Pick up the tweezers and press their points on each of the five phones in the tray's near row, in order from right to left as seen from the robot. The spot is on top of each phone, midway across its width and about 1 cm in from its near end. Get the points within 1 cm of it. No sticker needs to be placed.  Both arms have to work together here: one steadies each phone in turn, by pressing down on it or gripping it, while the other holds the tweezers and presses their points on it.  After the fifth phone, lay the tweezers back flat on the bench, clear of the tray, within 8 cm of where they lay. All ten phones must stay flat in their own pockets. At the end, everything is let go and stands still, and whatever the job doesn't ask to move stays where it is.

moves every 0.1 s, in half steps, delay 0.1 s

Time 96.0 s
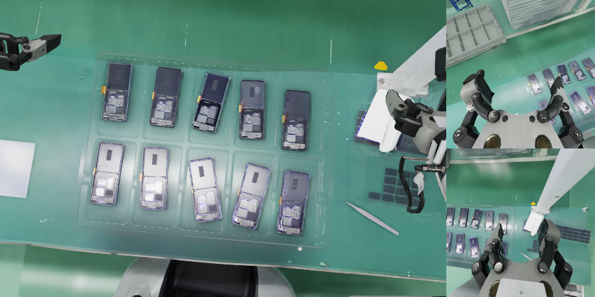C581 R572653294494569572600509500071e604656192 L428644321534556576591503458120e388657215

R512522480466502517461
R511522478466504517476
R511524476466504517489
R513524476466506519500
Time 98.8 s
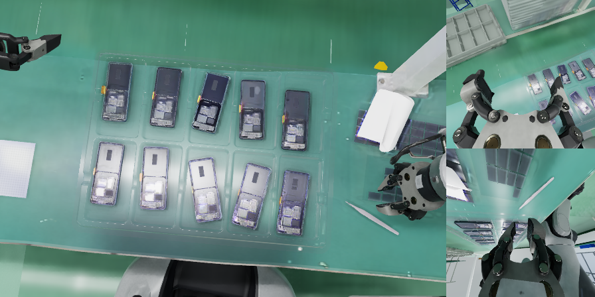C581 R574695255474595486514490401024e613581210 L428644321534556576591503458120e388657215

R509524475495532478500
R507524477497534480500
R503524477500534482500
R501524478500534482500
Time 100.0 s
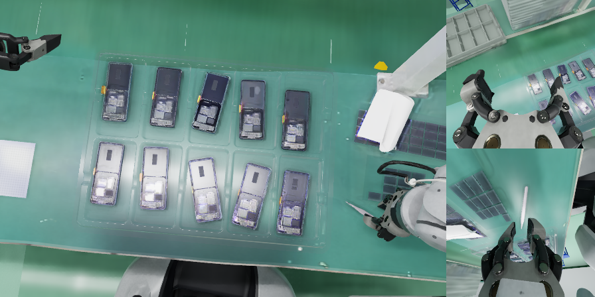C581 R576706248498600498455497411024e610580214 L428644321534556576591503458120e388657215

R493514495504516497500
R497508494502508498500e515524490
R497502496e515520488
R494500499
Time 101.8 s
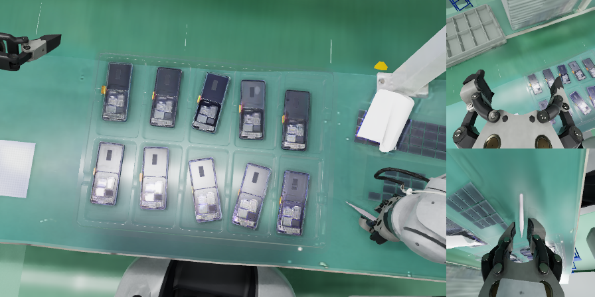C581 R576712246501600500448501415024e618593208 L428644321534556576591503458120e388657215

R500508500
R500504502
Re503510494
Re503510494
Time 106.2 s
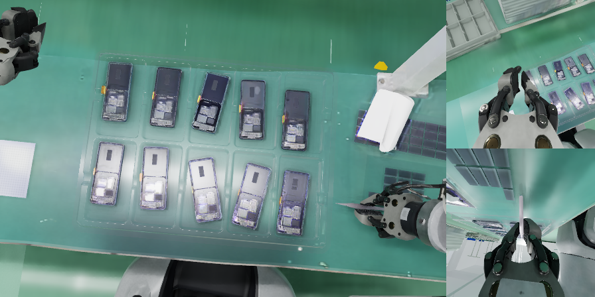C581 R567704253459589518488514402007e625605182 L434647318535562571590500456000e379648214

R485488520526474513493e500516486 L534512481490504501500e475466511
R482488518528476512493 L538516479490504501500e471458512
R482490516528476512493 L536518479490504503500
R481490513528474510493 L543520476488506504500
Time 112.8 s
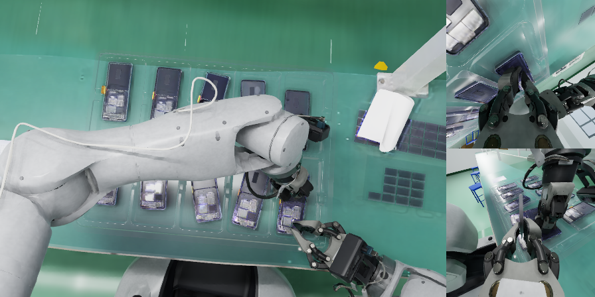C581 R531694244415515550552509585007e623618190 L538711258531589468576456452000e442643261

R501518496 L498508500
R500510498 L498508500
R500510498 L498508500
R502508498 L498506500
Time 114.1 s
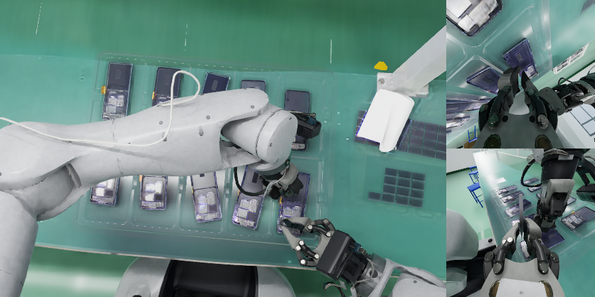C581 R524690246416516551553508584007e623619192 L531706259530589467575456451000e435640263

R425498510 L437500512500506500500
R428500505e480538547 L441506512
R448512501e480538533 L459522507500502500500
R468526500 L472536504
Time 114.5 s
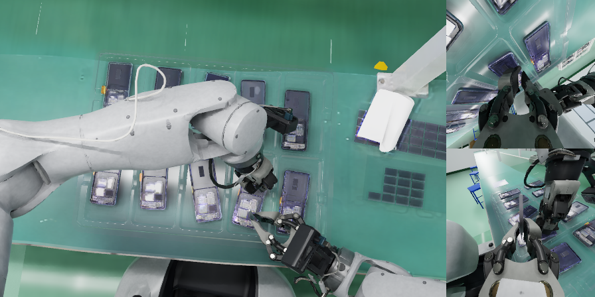C581 R512690248415516551552508585007e620624201 L520706261530589466573456448000e426639263

R484526500 L484532502
R492518497 L492520501
R498514498 L498508500
R500514498 L498508500e503492506
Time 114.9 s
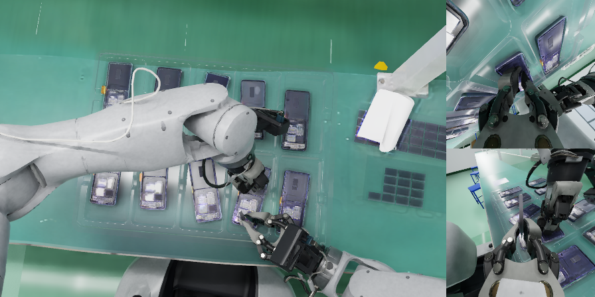C581 R509695248415516550552509585007e617628205 L517711262530589466573456447000e424640262

R500510500 L498508500e503492506
R502508500 L494508503
R502508500 L494508503
R502508500 L494506503
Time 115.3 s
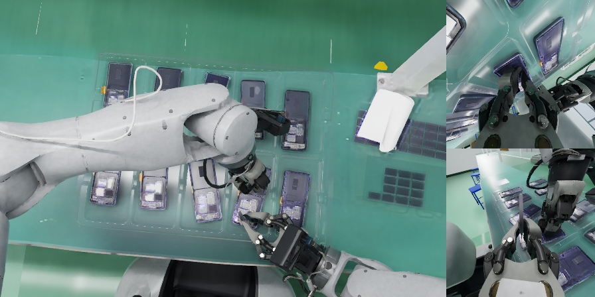C581 R509695248415514550552509585007e617629206 L518711261530589465572455447000e424640263

R502500500 L494506503
R502494502 L494506503
R500478502 L490488503
R496462503 L488468504
R476466505 L463466507500490502500
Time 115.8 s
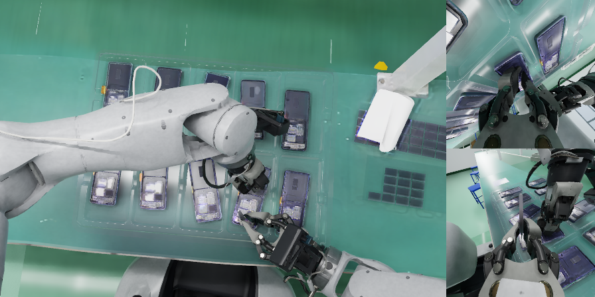C581 R509693248415516550552509585007e617628205 L517710261529589466573456448000e422639263

R459478509 L441474512500480500500
R445482509 L425486514500474500500
R440490506e477532527 L427494510500476500500
R440496504e475536525 L426502508500476500500
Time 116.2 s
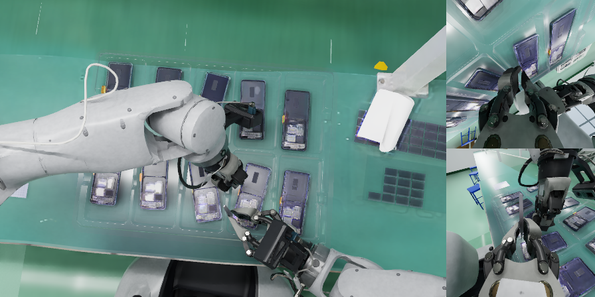C581 R500690250415516551552508585007e615630209 L504705264534589471580456459000e408637259

R444500505 L426506508500476500500
R458514503 L444520507500482500500
R472526502 L464536505500488500500
R488526500 L484530500
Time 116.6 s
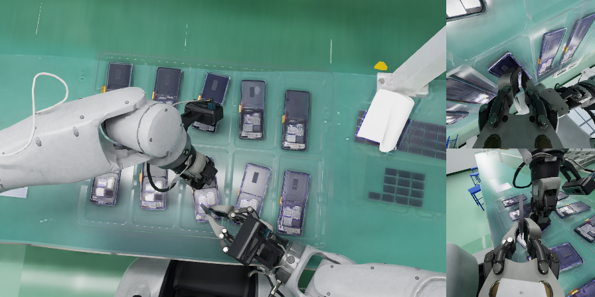C581 R492693251415516550552509585007e610636214 L494709265538589476584456469000e397637254

R494518499 L490518499
R498514500 L496508503
R500512498 L496508503
R500508498 L496508501
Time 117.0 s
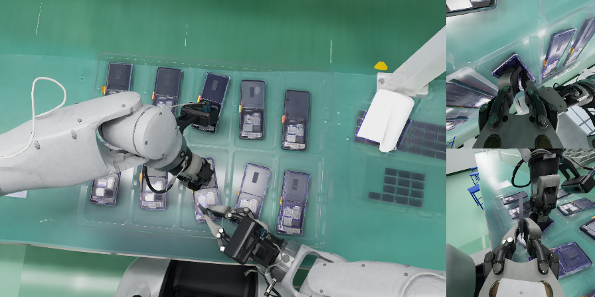C581 R491695251415515550552509585007e608638215 L493711265538589476584456470000e396638252

R500508498 L496508501
R500508498 L496506501
R502508498 L496506501
R502500500 L496506503
R500494500 L496508503
R496478503 L492488503
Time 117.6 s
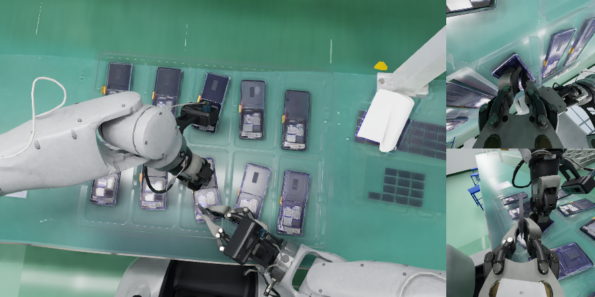C581 R491695251415515550552509585007e608638215 L493711265538589476584456470000e396638252

R495462505 L490468503
R467464510 L467466508500504500500
R442474518e471526522 L448476517500508500500
R421476514e457538528 L434486521500508502500
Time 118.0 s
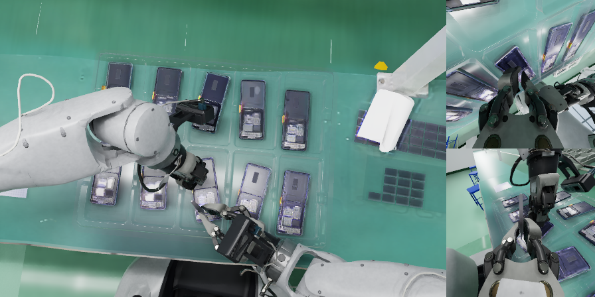C581 R486691252415517551552509585007e606638217 L487706266537589474584456467000e393635252

R443482510 L456490516e476490485
R443490510 L451498514500506502500e478494483
R435500515 L445502511500508500500
R421496514 L434506519500506500500
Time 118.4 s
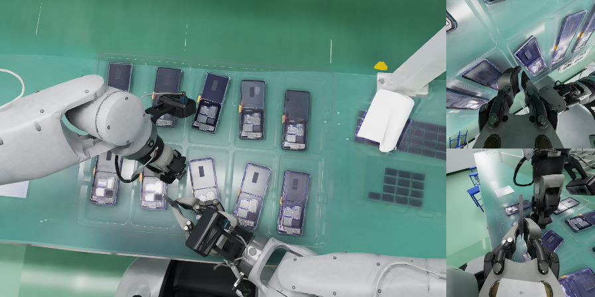C581 R474691255415517551553509585007e599644222 L477706269535589472581456462000e388632249

R442494508 L453504514
R456506506 L465520511500502502500
R461524509 L469534508500504500500
R474522505e475526495 L474532505
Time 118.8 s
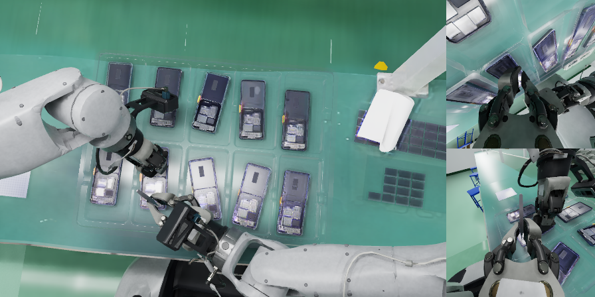C581 R465692256415516550552509585007e591649225 L470708271535589471580456459000e385630247

R490512499e491518489 L486520502
R500512498 L498508500
R502512500 L498508500
R500508500 L498508500
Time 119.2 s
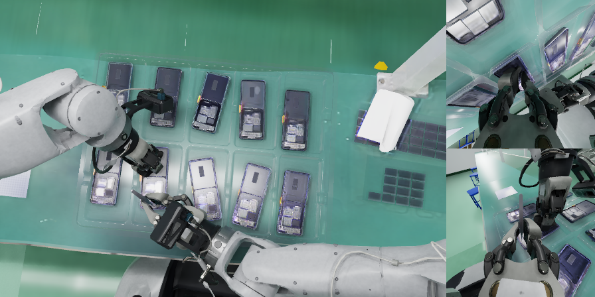C581 R463696256415515550552509585007e588652225 L468711271535589471580456459000e384631246

R500506500 L498508500
R502506500 L498506500
R502506500 L498506500
R502500502 L498506500
R500492502 L498506500
R498476502 L494488501
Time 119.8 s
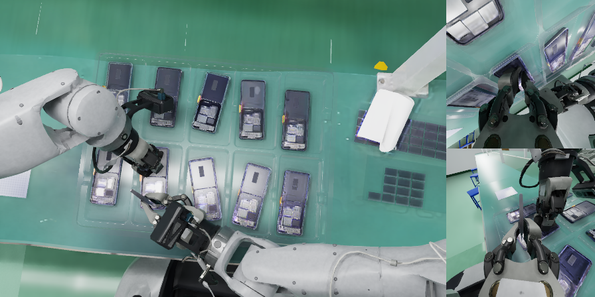C581 R463696256415515550552509585007e588652225 L468711271535589471580455459000e384630246

R495460505 L492468501
R465460509 L466466504500502502500
R439470512 L443474510
R422474508 L429484509500502502500
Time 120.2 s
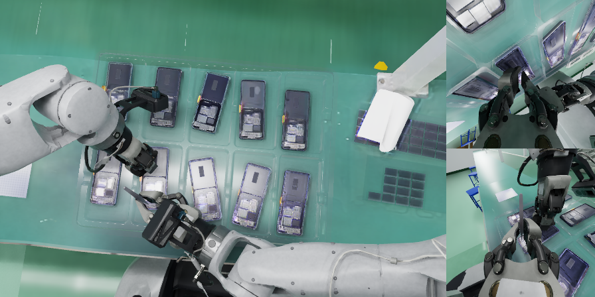C581 R459692257415517551552509585007e586652226 L464707271534589470579456458000e382628245

R420484506e437528510 L429492509500504500500
R424490506e438530502 L435500511
R434494505 L441504510
R448492503 L454504504500500502500
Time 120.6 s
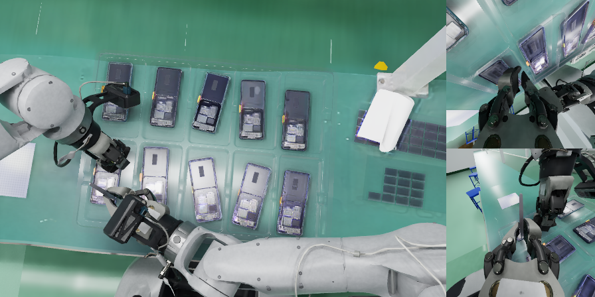C581 R445691259415517550552509585007e575656229 L451706273533589470578456456000e376623241

R466500502 L468512504
R478508503 L480520503
R484510502 L484524500
R486506502 L488520500498502500500e503494506
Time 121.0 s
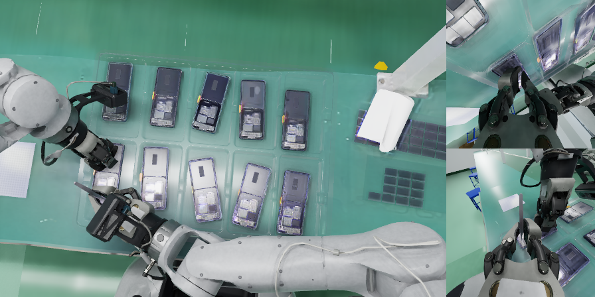C581 R439693259415516551552509585007e568658229 L445709273533590470578457456000e375622239

R490500499 L494510501e503492508
R496500499 L498504502
R498502498 L500504502
R498504498 L500506500
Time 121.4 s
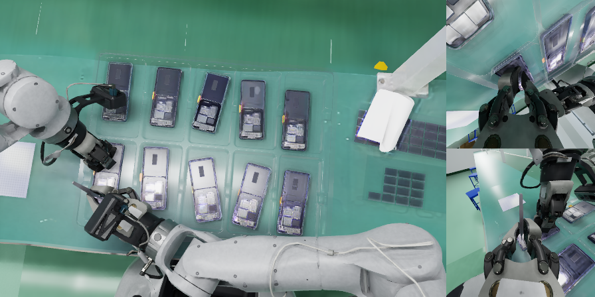C581 R438695260415516551552509585007e567659228 L444711273532589469578456455000e375622240

R497504496 L500506500
R497506494 L500508500
R499506496 L500508500
R499506496 L498508500
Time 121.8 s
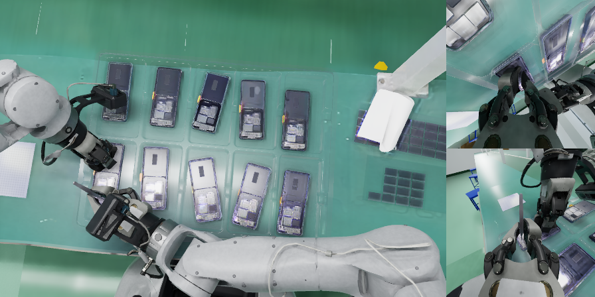C581 R438696260415515551552509585007e566660228 L444711273533589469578456455000e376622240

R499506496 L498506500
R501506496 L498506500
R501506496 L498506500
R501504496 L498506500
R501504496 L498506500
R501504496 L498506498
R501504496 L498506498
R501504496 L498506500
R502504498 L498506500
R502504498 L498506498
R502504498 L498506498
R502504498 L498506500
R502482498 L498506500
R502460498 L498506498
R526446501492500501493 L498494498
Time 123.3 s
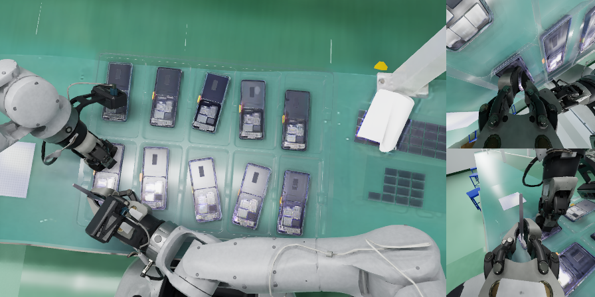C581 R438695258415517550552509585007e568659228 L444711273533589469577456455000e376622240

R549442504484500502493 L498480500
R566446508480500501493 L498468500
R570460507480502501493 L492454515
R573472506480504501493e577480472 L483446524
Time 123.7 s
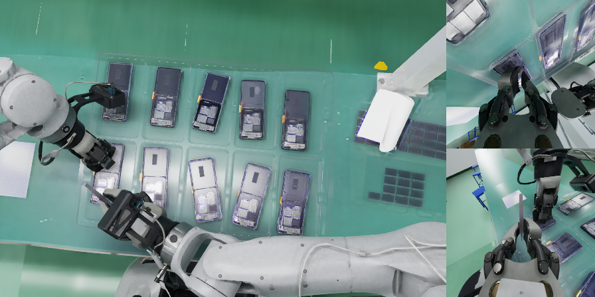C581 R447688257415524546551520583007e578655228 L444707273532589468578456455000e375620240

R577484504478504501493e578482464 L480442533
R553484507486504502493 L485460524
R551490507486504500493 L484458528502498500540
R559488504482504500493 L476448533500498500540
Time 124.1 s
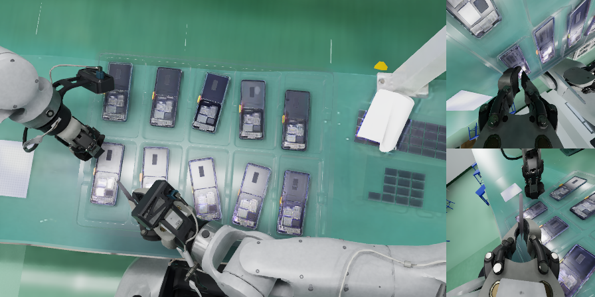C581 R460687256416532543553532579007e591651223 L441698277532589468578456455004e374617239

R573490506480508499493 L472438546502498500540
R575492506476510499493 L477438539502498500540e499470506
R575492506474510499493 L482438533502498500540e499468506
R564492510480508499493 L483450522502500500540
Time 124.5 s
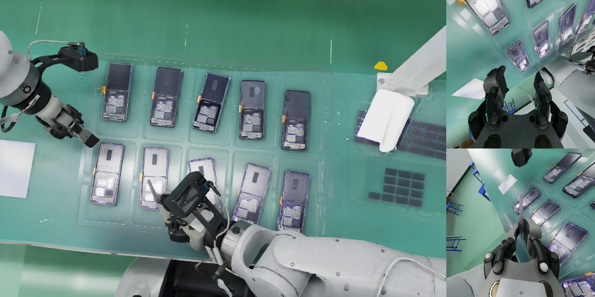C581 R473688254418542539556546569007e601646217 L437687284533589468578456456063e374614240

R564492508479510497493e542480454 L488460516502500500540
R569494505475512497493e542478448 L493466509500500500535
R555492507482512498493 L497472506502498500521
R558494509481512496493 L499486504502498500508
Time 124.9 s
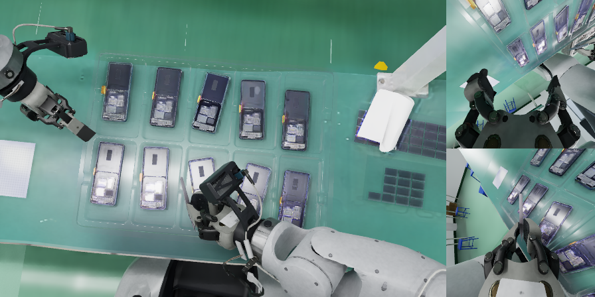C581 R486689253421551536561556556007e610641208 L435680287533589469578456455115e373611241

R565496504475514497493 L498494502e500480502
R554494509484512498493 Le501480504
R554494509483514496493 L496496503
R563494504475518493493
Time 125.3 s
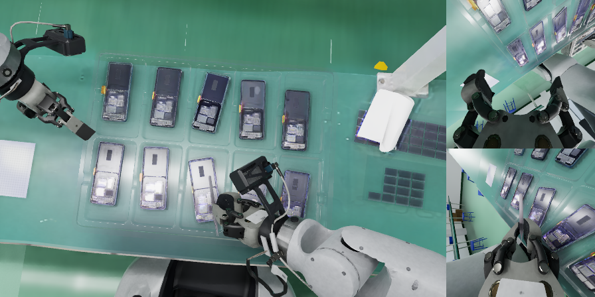C581 R497691252426559532567563540007e615636202 L435679287533589469578456455119e373608241

R548492510485514496493
R546492510485514496493
R557496505477518493493
R572496509475524491493 Le501482504
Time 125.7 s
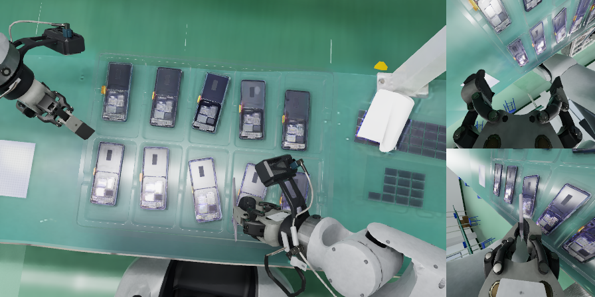C581 R507692251431567528572566521007e619631197 L435678287533589470578456455119e373608241

R572494509475526491493 Le503478504
R570496507474526489493
R568496507476526489493
R564496508479526491493e507486473
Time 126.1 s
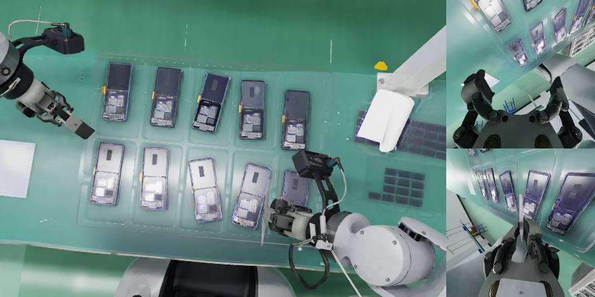C581 R521693250441577523578562493007e621626191 L435678287533589470578456455119e373606241

R564496508478528489493
R563500504478530489493
R561498506480530488493 Le503482504
R563500506480532486493 Le503482504
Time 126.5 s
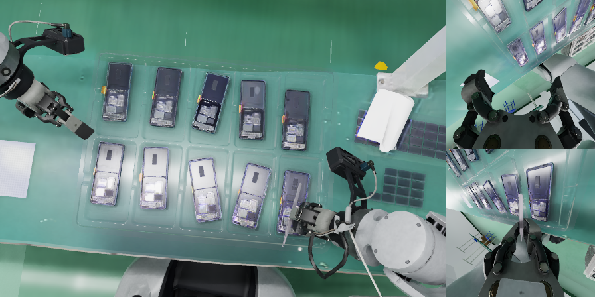C581 R534694249451585518578553467007e623623187 L435678287533589469578456455119e373605241

R562500508482532486493
R560500508484532486493
R557500507484532486493
R557500507484532484493
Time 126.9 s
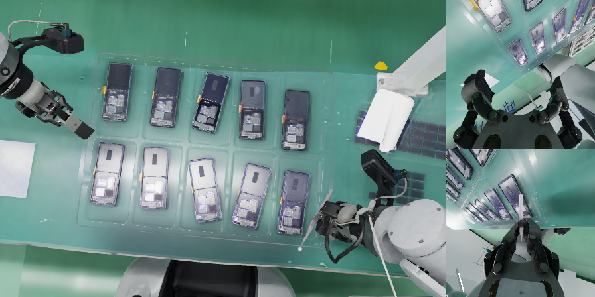C581 R545696248462592514572538442007e623620185 L435678287533589470578456455119e373603242

R564498512487532481493
R570498513487538479493 Le503484504
R572498513487538478493 Le503482506
R562498514491534479493
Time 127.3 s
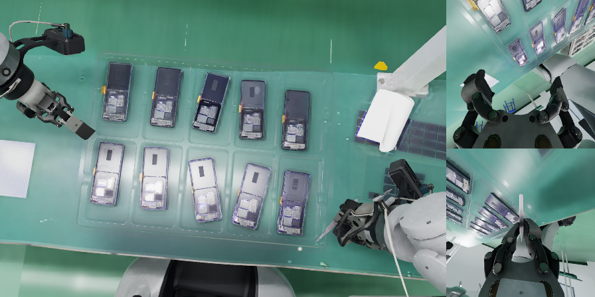C581 R556698246474596508558522421007e624612188 L435678287533589469578456455119e374602242

R554500511493532481493
R549506506492532483493
R547508506492532483493
R547512506493532481493
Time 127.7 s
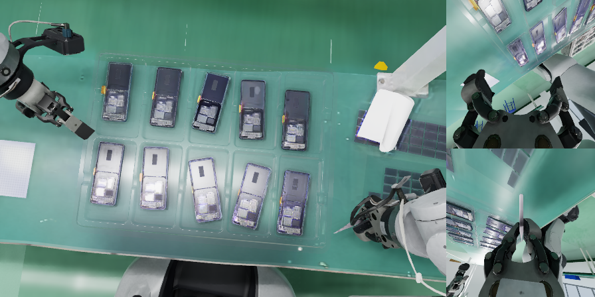C581 R568700246490599504535507407007e624608190 L435678287533589469578456455119e374601242

R545514504495532480493e497482525 Le504484503
R537522503495532480493e495482537 Le505482505
R529522508497530480493
R515514506498518486493
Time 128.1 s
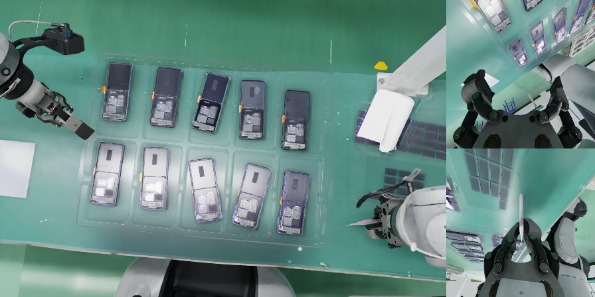C581 R575704246502600501514501401007e623606194 L435678287533589470578456455119e374599242

R504516503499504494493
R501518506
R501518504
R501512504
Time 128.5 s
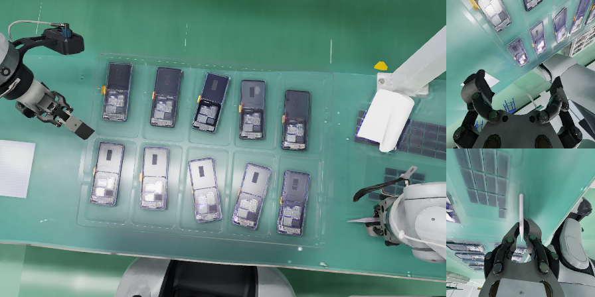C581 R576708246505600500508499400007e623606198 L435678287533589470578456455119e374599243

R501510504 Le505484505
R499506506 Le505482505
R499506504
R499506506
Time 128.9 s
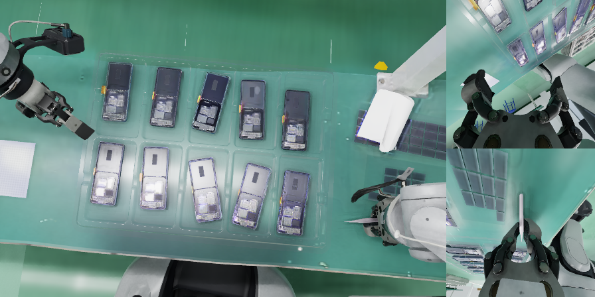C581 R576711246505600500508499400007e622607199 L435678287533589470578456455119e375597243

R501508506
R499504506
R499500504
R499496506
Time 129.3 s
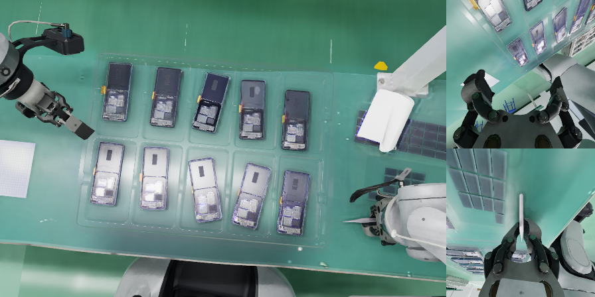C581 R576713246505600499508499400007e622608200 L435678287533589469578456455119e375597243

R499496506
R499496506
R499496506
R499496506
R501496504
R501498504
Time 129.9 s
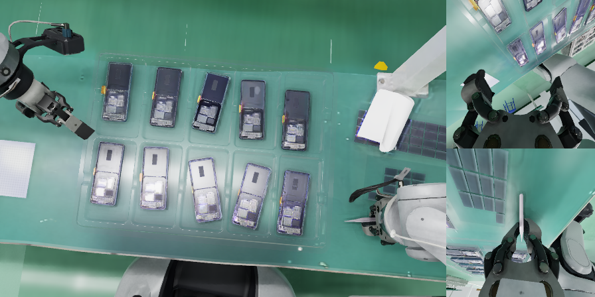C581 R576712246506600500509499400007e622608200 L435678287533589470578456455119e375597243

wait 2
R500498500500500500517
R500498500500500500517
R500500500500500500514
hold
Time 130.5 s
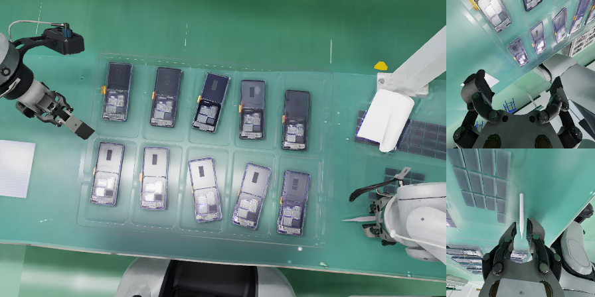C581 R576712247506600500509500400021e622607200 L435678287533589470578456455119e375597243

hold
hold
hold
R500488500500500500525
R500476500500500500525
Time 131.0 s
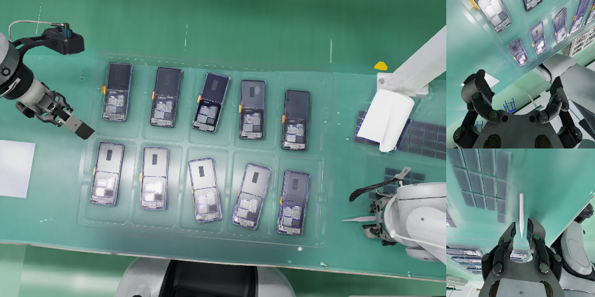C581 R576712246506600500509499400032e622607199 L435678287533589470578456455119e375597243

R501450510508500499540
R502432518514500498539
R503434524518500498540
R503442526520500497540
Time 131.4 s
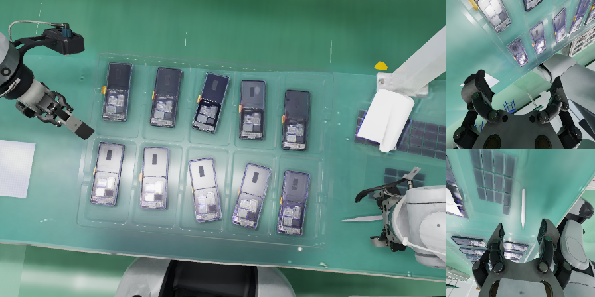C581 R577702248507600505509505401080e623606195 L435678287533589470578456455119e375597243

R502468514512500498533
R501488506504500499519
R502498502500500500506
hold
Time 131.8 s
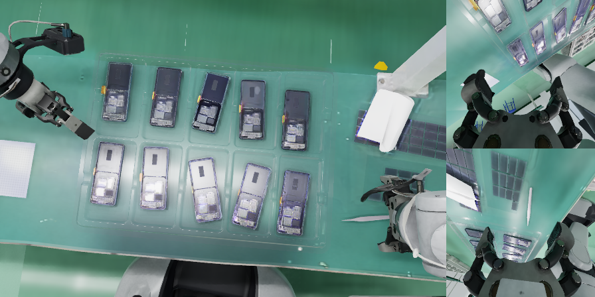C581 R577697250508599512510511401119e624605191 L435678287533589470578456455119e375597243

hold
hold
hold
hold
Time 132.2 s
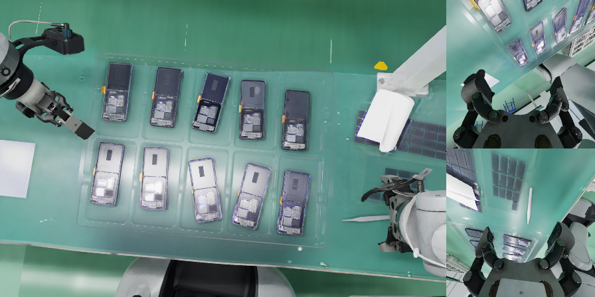C581 R577697250508599512510511401119e624605191 L435678287533589470578456455119e375597243

hold
hold
hold
hold
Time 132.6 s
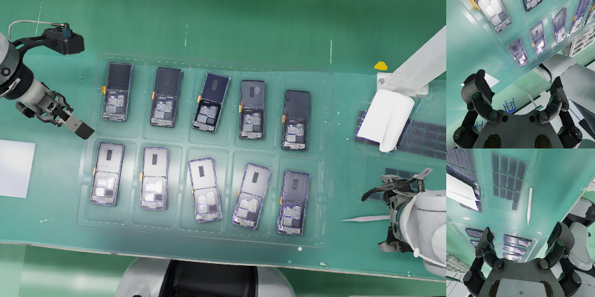C581 R577697251508599512510511401119e624605191 L435678287533589470578456455119e375597243

hold
hold
hold
hold
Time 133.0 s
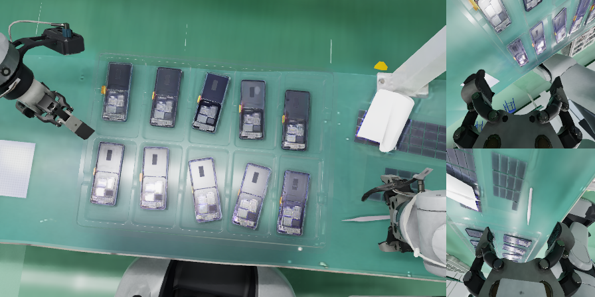C581 R577697251508599512510511401119e624605191 L435678287533589470578456455119e375597243

done
